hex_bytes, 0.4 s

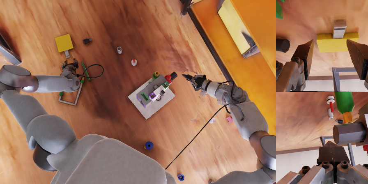R 239 1185 346, -70 49 52, -64 -11 -76, 0. L -414 1364 498, -21 70 69, -96 -2 -27, 43. Camera 1427, 0 98 21, 100 0 0

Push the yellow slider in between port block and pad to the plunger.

8058018038008007FFFFF7DE8888527DE7EC7B392E
